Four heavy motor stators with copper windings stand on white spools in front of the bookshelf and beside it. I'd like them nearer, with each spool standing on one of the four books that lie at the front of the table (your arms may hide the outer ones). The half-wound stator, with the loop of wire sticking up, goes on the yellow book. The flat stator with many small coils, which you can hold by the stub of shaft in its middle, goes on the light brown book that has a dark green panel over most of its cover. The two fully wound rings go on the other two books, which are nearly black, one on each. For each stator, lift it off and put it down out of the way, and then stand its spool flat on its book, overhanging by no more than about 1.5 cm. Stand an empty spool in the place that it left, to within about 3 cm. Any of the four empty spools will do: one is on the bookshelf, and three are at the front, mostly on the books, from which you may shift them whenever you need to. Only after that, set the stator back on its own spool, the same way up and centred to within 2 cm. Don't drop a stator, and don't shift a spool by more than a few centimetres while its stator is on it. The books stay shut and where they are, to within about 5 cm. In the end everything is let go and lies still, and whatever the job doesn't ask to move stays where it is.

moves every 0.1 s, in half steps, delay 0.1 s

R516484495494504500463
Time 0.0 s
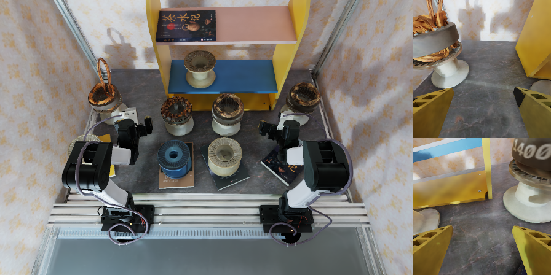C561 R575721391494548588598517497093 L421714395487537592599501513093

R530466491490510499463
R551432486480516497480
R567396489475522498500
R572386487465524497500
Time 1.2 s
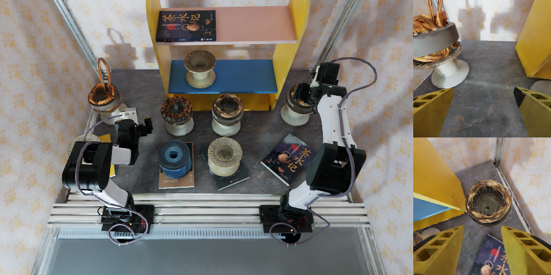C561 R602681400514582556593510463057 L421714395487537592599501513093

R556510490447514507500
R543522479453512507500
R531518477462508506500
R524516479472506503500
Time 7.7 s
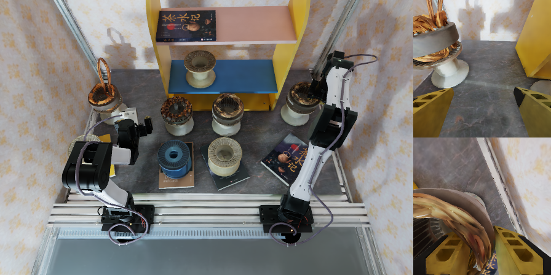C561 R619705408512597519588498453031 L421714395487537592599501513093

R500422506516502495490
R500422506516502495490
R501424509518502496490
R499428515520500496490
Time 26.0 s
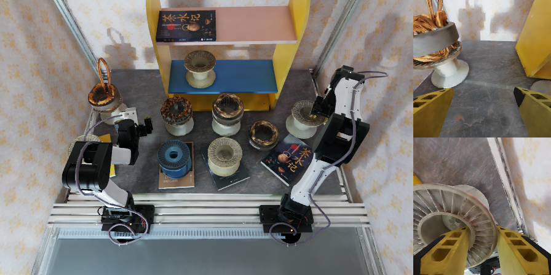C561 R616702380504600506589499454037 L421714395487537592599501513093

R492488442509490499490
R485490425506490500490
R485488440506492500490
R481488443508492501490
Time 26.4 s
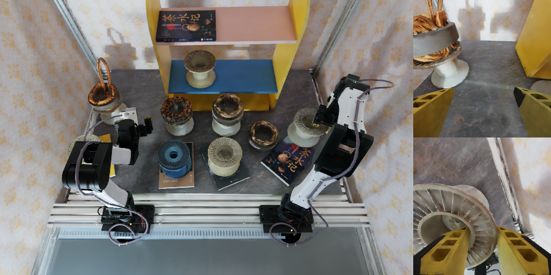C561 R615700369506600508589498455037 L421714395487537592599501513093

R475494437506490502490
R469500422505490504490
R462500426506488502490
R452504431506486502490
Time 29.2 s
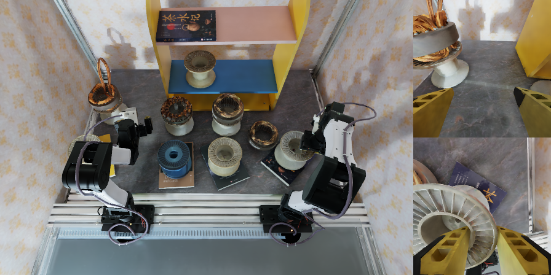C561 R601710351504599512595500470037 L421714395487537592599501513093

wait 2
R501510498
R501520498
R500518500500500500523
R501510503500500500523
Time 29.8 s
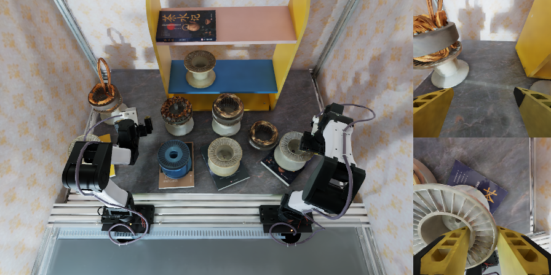C561 R600712350503599511595500470038 L421714395487537592599501513093

R503502505503500499520
hold
hold
hold
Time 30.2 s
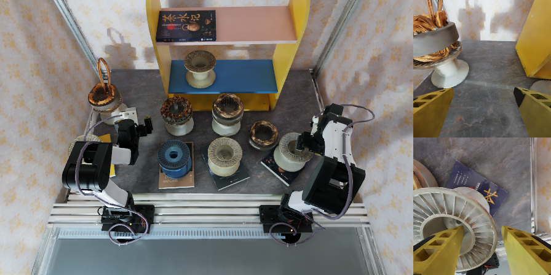C561 R601712351503599513595501470058 L421714395487537592599501513093

R501480496
R500454494
R501422492503500499500
R500394487507500498500
R489402482510498497500
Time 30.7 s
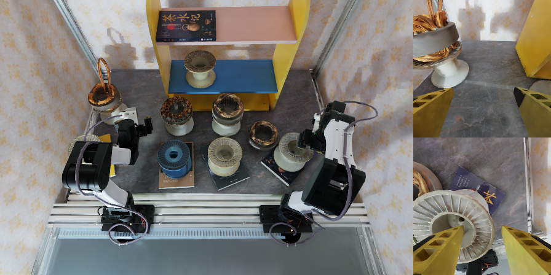C561 R601704353505598517596500470058 L421714395487537592599501513093

R479422476509496499500
R449454476502486501500
R425472483497478501500
R437482491495480503500
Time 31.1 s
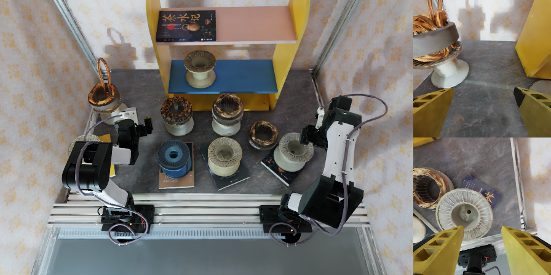C561 R595695351505597524598500478058 L421714395487537592599501513093

R440488490495484503500
R436492491496484501500
R418492493497478501500
R443494489496486499500
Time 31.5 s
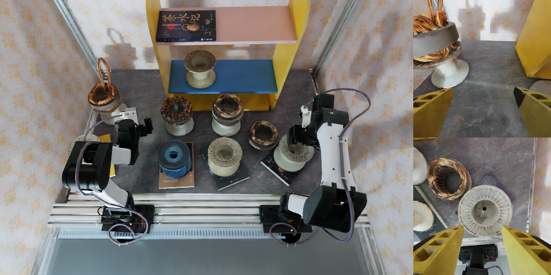C561 R582693353500597525600501495058 L421714395487537592599501513093

R449500487494490498500
R443506487492488497500
R426508488495482496500
R451508488495490496500
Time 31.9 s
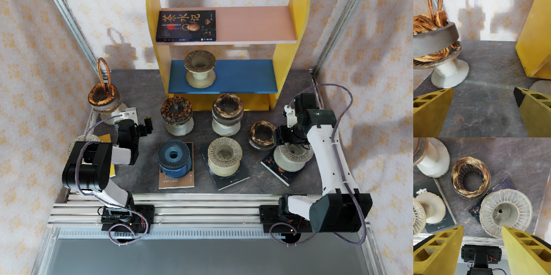C561 R569693352495597526600503510058 L421714395487537592599501513093

R456508492496494494500
R451504496498492493500
R433506498498484493500
R454506504498492493500
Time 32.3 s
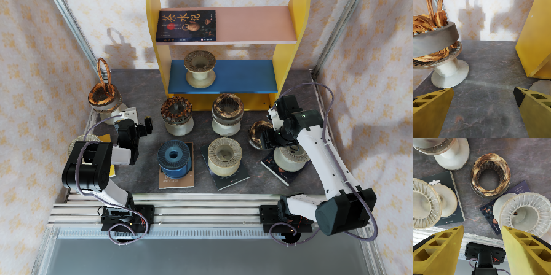C561 R558693350491597524597504522058 L421714395487537592599501513093

R458508513500494494500
R447504520504492493500
R426502524506484494500
R447498524506492496500
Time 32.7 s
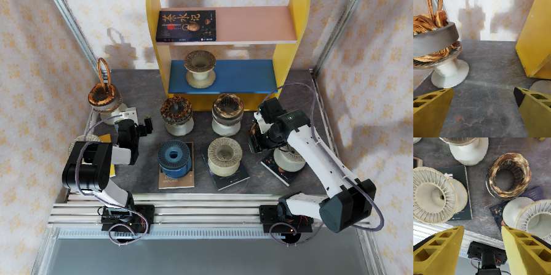C561 R548696348490597520594503534058 L421714395487537592599501513093

R451496532508494496500
R452494535510494497500
R446496534510490497500
R449498533510490497500
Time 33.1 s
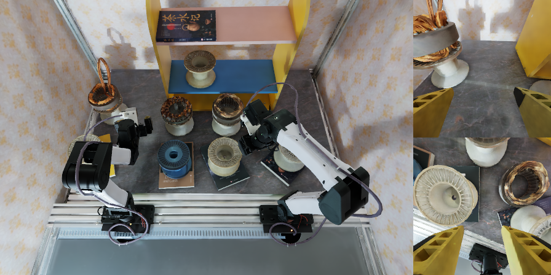C561 R539697349488597519591503542058 L421714395487537592599501513093

R466496533510496497500
R474498533510500497500
R480502533510502497500
R481504532510502497500
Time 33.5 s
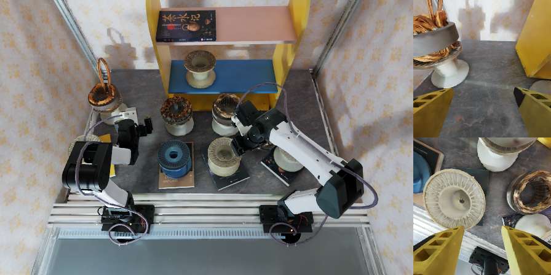C561 R534698350487597519588503547058 L421714395487537592599501513093

R483506530510502497500
R484508528508502496500
R487512527506504496500
R487514525504504495500
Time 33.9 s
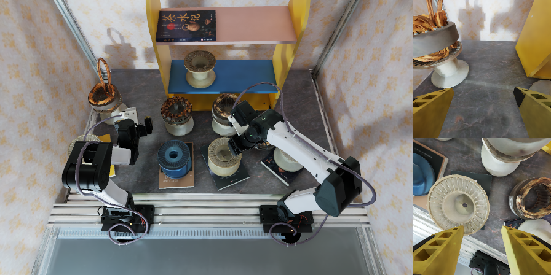C561 R531699351485597520587503549058 L421714395487537592599501513093

R492512523504504495500
R497510522504504495500
R500508519504506495500
R501508517504506495500
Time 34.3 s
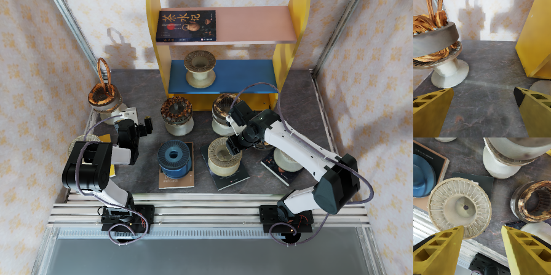C561 R530700352484597521587504549058 L421714395487537592599501513093

R501508515502506494500
R503508516503506492500
R504506514502504494500
R502500511503504497500
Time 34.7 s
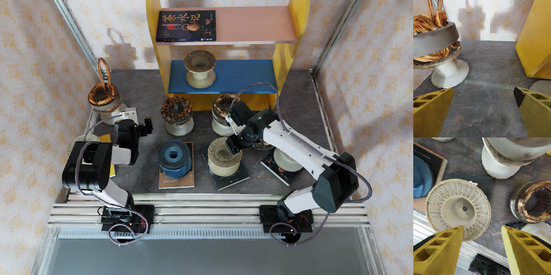C561 R530701353487597521588502548058 L421714395487537592599501513093

R499496508
R500494506
R499494504
R497496503
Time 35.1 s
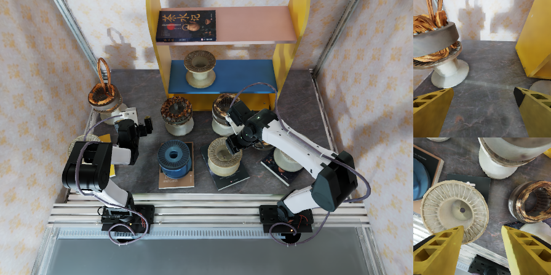C561 R531701354488597522588500547058 L421714395487537592599501513093

R497496501
R497496501
R497496501
hold
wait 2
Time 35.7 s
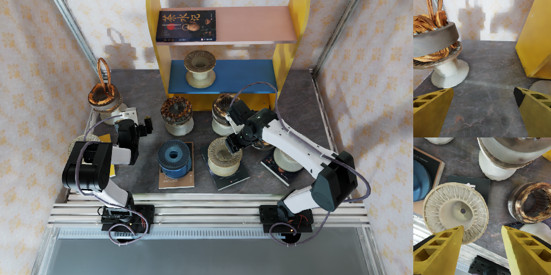C561 R530700354487597523588501547058 L421714395487537592599501513093

hold
R493518502500498500500
R487534508500496500500
R483554511
R488568511
R494576506
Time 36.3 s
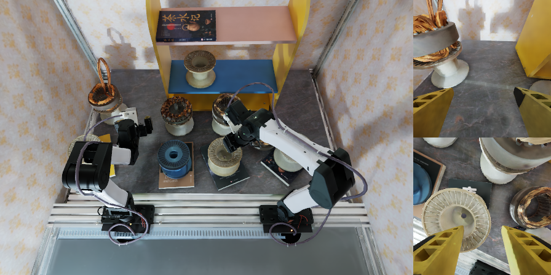C561 R528705356487596523588501548058 L421714395487537592599501513093

R493572508
R496552505
R499532502
R503520499
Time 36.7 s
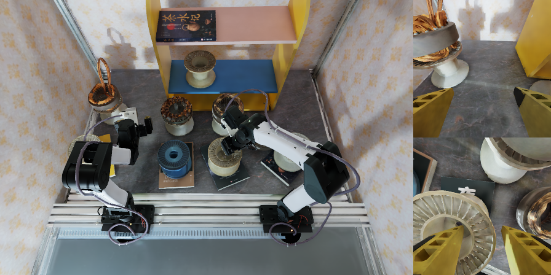C561 R527712358487596523588501548058 L421714395487537592599501513093

R504518493
R508518490497498497460
R508518488495498496460
R510516491497498497461
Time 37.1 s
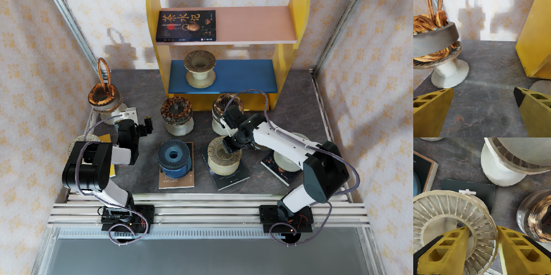C561 R526713358486596524588501548037 L421714395487537592599501513093

R510514491495498496465
R508514490495498496465
R508512490495498496465
R508492488495498496490
R510470489
R508452488
R507436492
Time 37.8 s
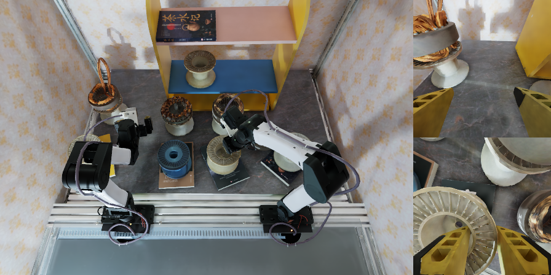C561 R527712358487596523588501548037 L421714395487537592599501513093

R503438497
R499446502
R497458503
R497462503
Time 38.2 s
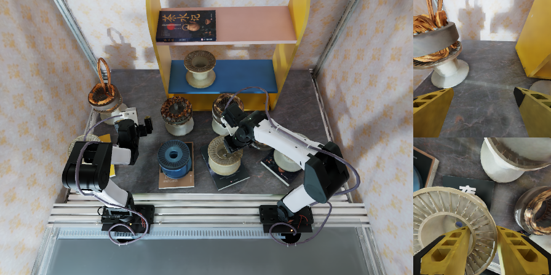C561 R528709356489597520588500548037 L421714395487537592599501513093

R496460507507500504490
R493460508506500506490
R493464508506500506490
R496474505505500504490
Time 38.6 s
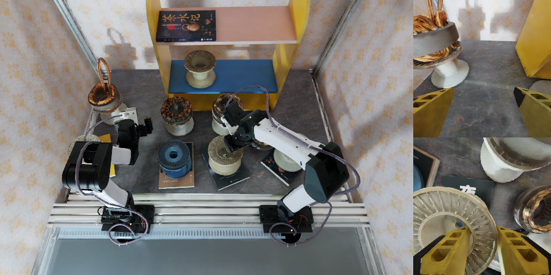C561 R527707357488597521588500548037 L421714395487537592599501513093

R500484500
R501490498
R500496500
hold
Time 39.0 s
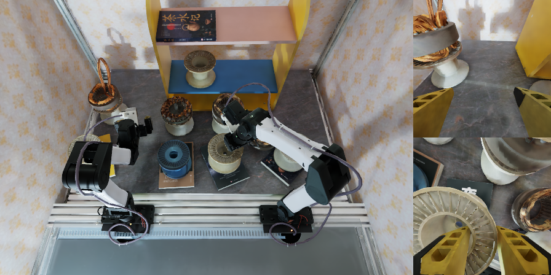C561 R527705357488597522588500548037 L421714395487537592599501513093

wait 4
R513486505502504501490
R528472505502508501490
R551450511502516501490
R571436514500522500490
R592428521498530499490
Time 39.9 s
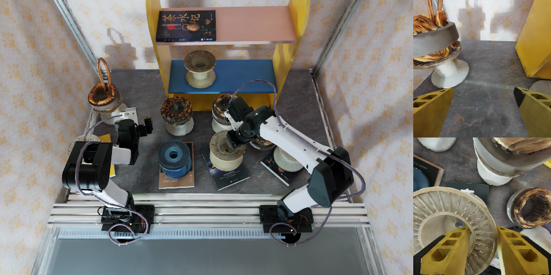C561 R532698360487596525591501542037 L421714395487537592599501513093

R605428521494534498490
R601442520492534497490
R590458516491530497490
R580472514489526496490
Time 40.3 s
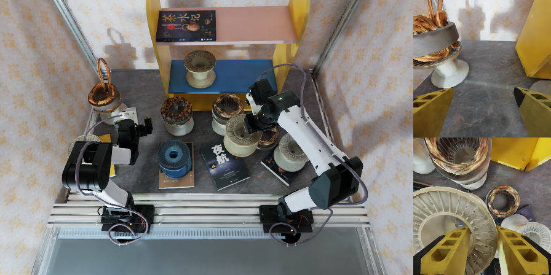C561 R548685366492595530597501523037 L421714395487537592599501513093

R553490505489516496490
R552498514488518498490
R558506522486520497490
R573502533487526500490
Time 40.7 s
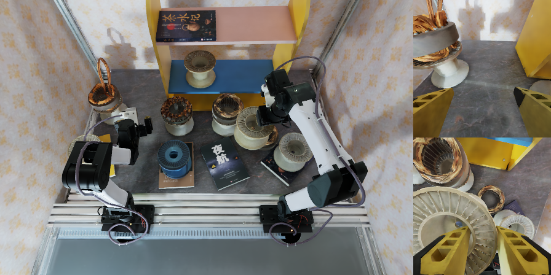C561 R558679368496595530599500512037 L421714395487537592599501513093

R552506526490520499490
R551510524489518501490
R556510528489518501490
R574508538489522501490
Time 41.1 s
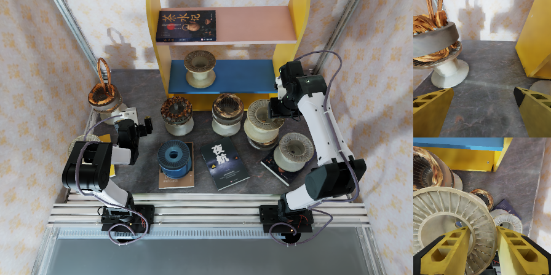C561 R568676373501595530600499500037 L421714395487537592599501513093

R555512531491518501490
R551518530490514503490
R555520531489516502490
R572518542490520503490
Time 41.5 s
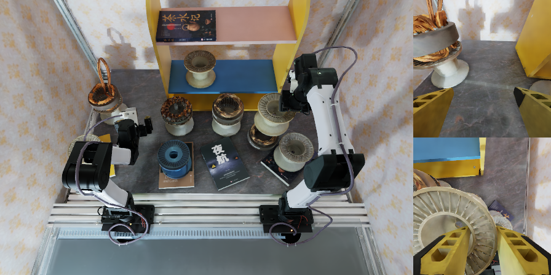C561 R578675377504595529599499489037 L421714395487537592599501513093

R554522533490516503490
R550528532490512505490
R554530535490512505490
R571530545492516506490
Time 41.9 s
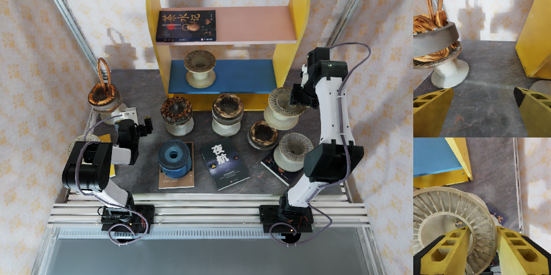C561 R588674383507596529598498480037 L421714395487537592599501513093

R554532535492512506490
R549540536492510506490
R548546539492508506490
R563550551494512506490
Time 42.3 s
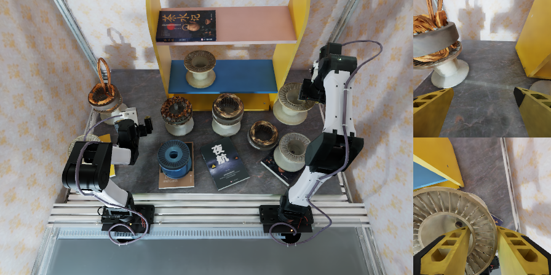C561 R598676388510596528596498472037 L421714395487537592599501513093

R550548540493510508490
R545558543496506507490
R540564550497504508490
R551572562500506506490
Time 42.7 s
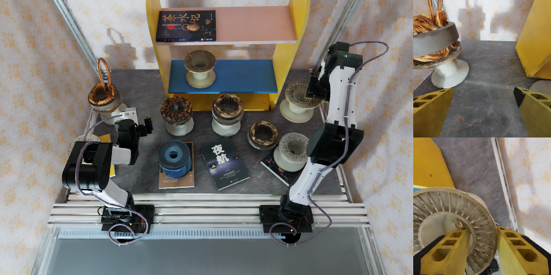C561 R606681392511597524594498467037 L421714395487537592599501513093

R556584572500506506490
R550592572503504505490
R543594572503502505490
R529572556504500506490
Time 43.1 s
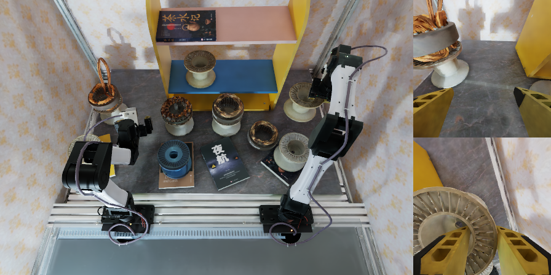C561 R614690399511597522593497464037 L421714395487537592599501513093

R524580553504500506490
R521582549504500506490
R521588549504498506490
R515586537500498506490
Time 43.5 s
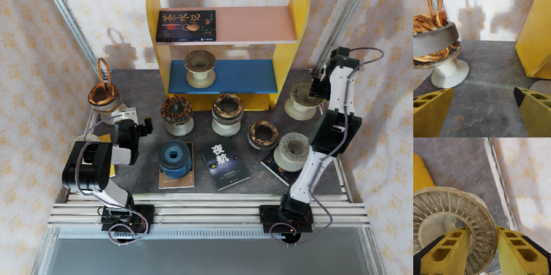C561 R617696405512596525593497464037 L421714395487537592599501513093

R511592525497500508490
R506586519497500508490
R505584516497500508490
R505578516497500508490
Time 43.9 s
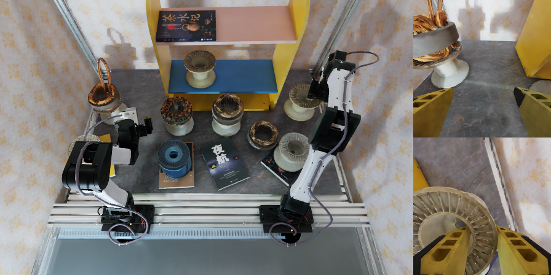C561 R618702407512596525593497464037 L421714395487537592599501513093

R504576514497500508490
R502576511495500509490
R501576509495500509490
R502576507495500509490
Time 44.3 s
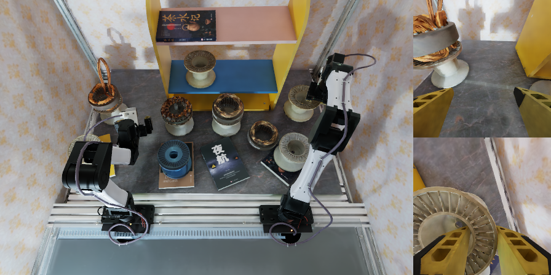C561 R618705408513596526593497464037 L421714395487537592599501513093

R501576504495500509490
R501572504495500509490
R501564504497500509490
R501560504497500509490
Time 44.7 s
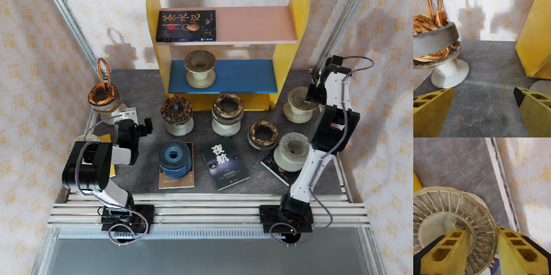C561 R618708408513596526593497464037 L421714395487537592599501513093

R501558504495500509490
R501556503495500509490
R499554504495500509490
R499550502496500507490
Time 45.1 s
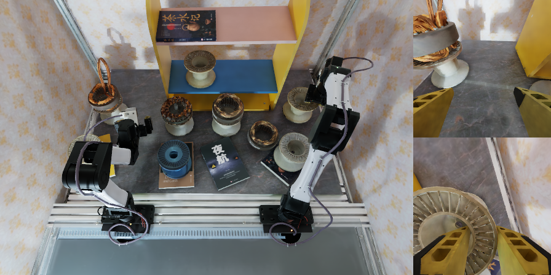C561 R619711409511596525593499464037 L421714395487537592599501513093

R498532499
R497510501
R499496504
R501494503
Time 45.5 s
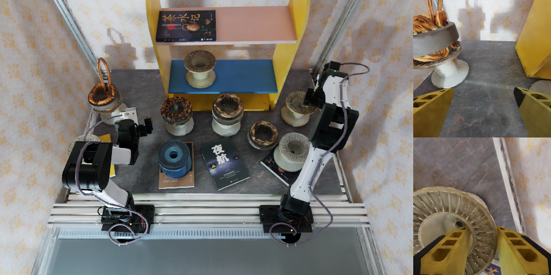C561 R618715409509597524593500464037 L421714395487537592599501513093

R500494500
R501496498
R501496498
R501496498
R501496498
R501496498
R501496498
R501496498
R501504498
R501510498
R501510498500500500521
R500508500500500500521
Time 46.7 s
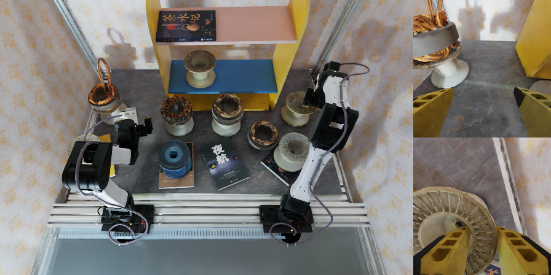C561 R618716409509597524593501464037 L421714395487537592599501513093

R499506497498500499519
R499506497
R499506497
R499506496
R496482492
R496460488
R492428480503500499500
R491396476508500496500
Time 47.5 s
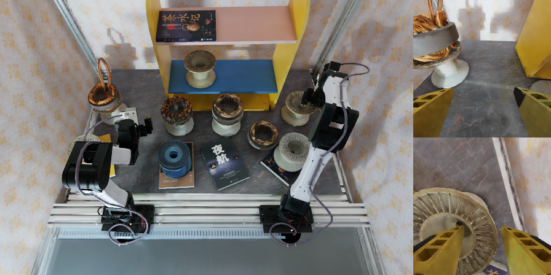C561 R618715409509597524593501464056 L421714395487537592599501513093

R483380469513496494500
R476370466517490493500
R456388462511480493500
R434418452501470498500
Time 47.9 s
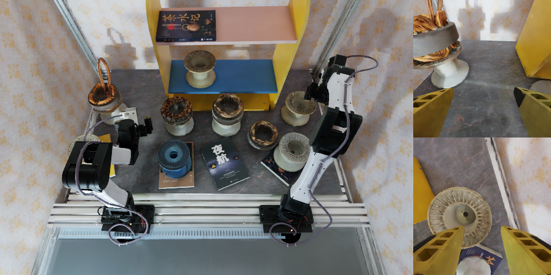C561 R617698406512594533594500466056 L421714395487537592599501513093

R430456451491470501500
R417480446484462503500
R408486441484456503500
R424486449487464502500
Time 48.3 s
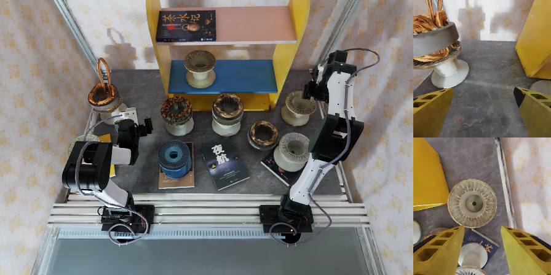C561 R608694401507595531598499481056 L421714395487537592599501513093

R423486448489460502500
R421494448489456501500
R411510444487450502500
R407516445487446502500
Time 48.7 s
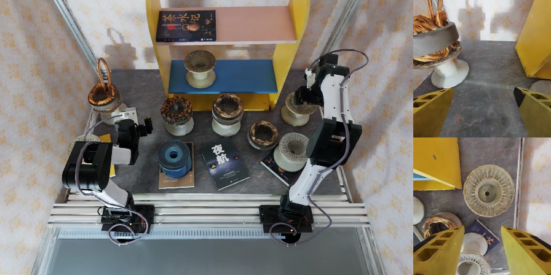C561 R597694394501596527600498501056 L421714395487537592599501513093

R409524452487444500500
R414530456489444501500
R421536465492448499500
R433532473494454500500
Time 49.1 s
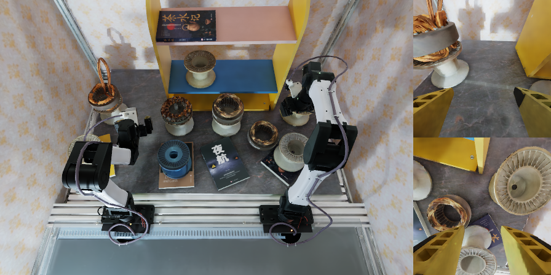C561 R585702387495598517596500528056 L421714395487537592599501513093

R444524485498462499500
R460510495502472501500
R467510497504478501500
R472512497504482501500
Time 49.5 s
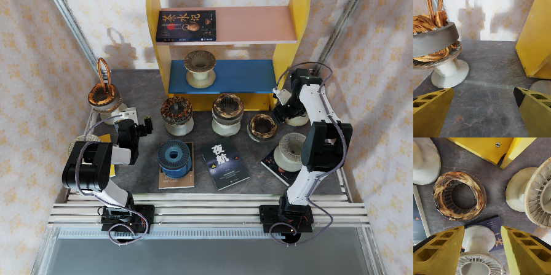C561 R579706385493599514591501542056 L421714395487537592599501513093

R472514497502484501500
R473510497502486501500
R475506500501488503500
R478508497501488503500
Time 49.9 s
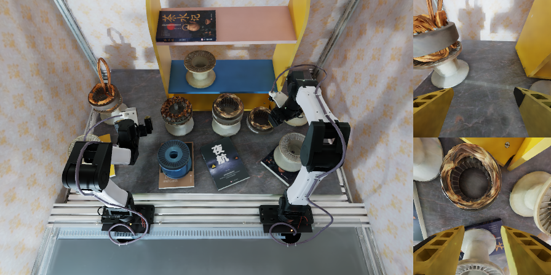C561 R576709385493599513588500547056 L421714395487537592599501513093

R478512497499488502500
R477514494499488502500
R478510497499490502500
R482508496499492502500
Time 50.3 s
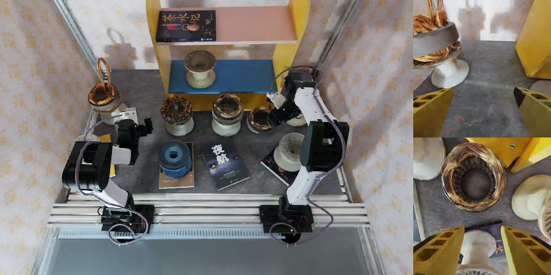C561 R575711385492599513587500550056 L421714395487537592599501513093

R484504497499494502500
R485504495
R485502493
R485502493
